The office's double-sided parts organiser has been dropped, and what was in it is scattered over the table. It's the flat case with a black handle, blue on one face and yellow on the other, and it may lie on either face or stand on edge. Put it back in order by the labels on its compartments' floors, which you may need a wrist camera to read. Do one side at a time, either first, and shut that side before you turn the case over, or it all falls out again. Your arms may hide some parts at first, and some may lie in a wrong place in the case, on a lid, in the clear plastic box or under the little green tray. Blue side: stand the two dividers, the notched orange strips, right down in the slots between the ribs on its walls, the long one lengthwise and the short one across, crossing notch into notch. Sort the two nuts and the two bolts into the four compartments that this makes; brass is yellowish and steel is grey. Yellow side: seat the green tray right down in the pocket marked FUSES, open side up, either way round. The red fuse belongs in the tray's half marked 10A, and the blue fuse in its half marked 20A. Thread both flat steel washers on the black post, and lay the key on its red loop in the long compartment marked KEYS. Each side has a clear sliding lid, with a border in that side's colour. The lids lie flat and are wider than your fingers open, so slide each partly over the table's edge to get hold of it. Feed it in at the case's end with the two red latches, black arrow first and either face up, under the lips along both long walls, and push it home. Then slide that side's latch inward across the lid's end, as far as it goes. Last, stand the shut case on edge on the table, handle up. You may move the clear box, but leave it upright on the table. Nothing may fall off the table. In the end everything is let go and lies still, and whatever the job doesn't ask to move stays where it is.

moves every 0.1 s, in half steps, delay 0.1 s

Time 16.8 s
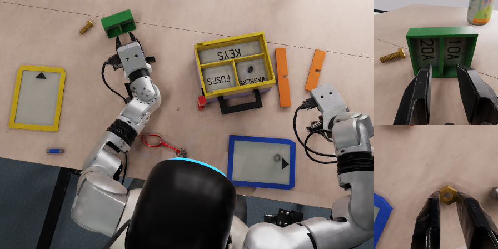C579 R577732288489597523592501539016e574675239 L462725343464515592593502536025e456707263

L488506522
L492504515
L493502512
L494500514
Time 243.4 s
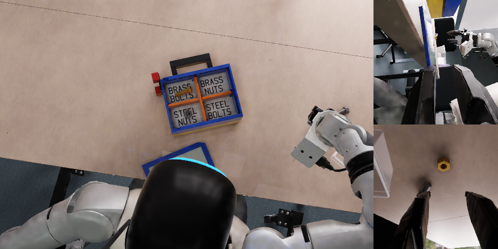C579 R576719287519595526419500559037e574652237 L477729250583499556505400492017e426686225

L498514467483500491500
L499514469483500493500
L500510471484500494500e510500478
L501506470486502496500e506496479
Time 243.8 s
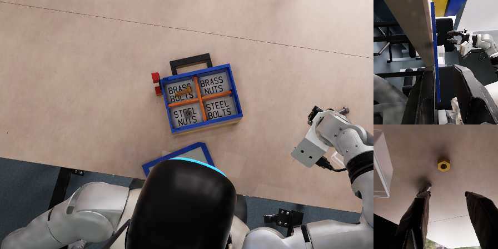C579 R576719287519595526419500559037e574652237 L477732249582498557501400495017e427688224

L502500472491502497500
L505500474491504498500
L505500474491502498500
L506500473489504499500
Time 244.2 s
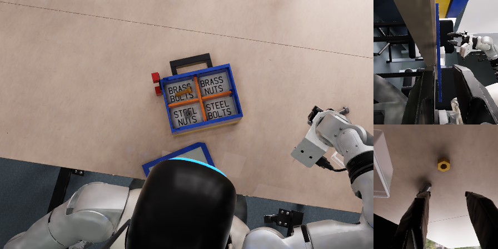C579 R576719287519595526419500559037e574652237 L476732248582499557501400496017e428688223

L506500477491502498500
L504500484495502497500
L502500491
L501500496
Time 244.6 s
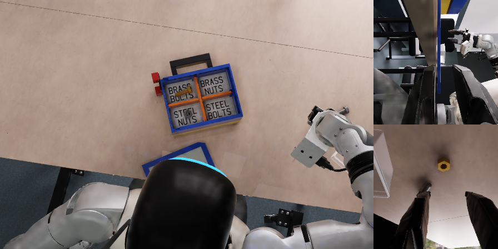C579 R576719287519595526419500559037e574652237 L477732246583500556500400500017e428687222

hold
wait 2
R502522499
R504540499
R505534503
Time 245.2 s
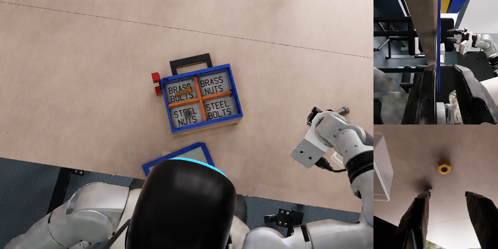C579 R576721286519595525419501559037e574653238 L477732245583500556500400500017e428687222

R506526506
R504526507
R504528505
R506520505
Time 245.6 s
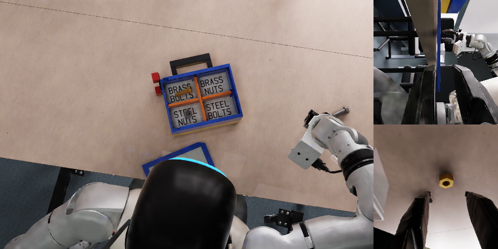C579 R576727286519595525419501559037e574656240 L477732245583500556500400500017e428687222

R506514505
R503514503
R503516503
R504516505
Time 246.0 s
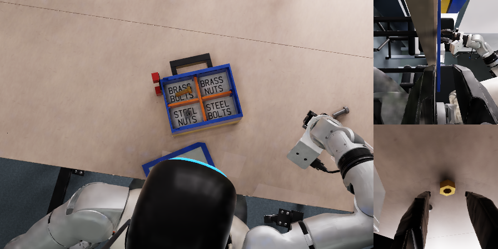C579 R576730286519595525419500559037e574658241 L477732245583500556500400500017e428687222

R504516505
R505510503
R505504503
hold
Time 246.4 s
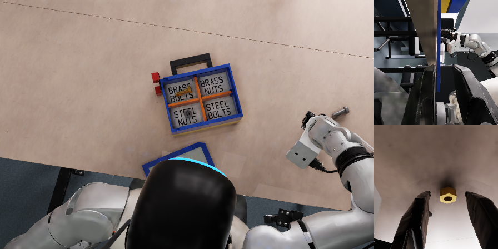C579 R576733287519595525420500559037e573659242 L477732245583500556500400500017e428687222

hold
hold
hold
R500502500500500500463
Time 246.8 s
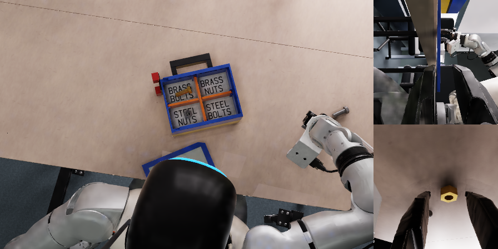C579 R577733287519595525420500559037e573659242 L477732245583500556500400500017e428687222

R500500500500500500463
R500500500500500500477
R500500500500500500485
R500500500500500500485
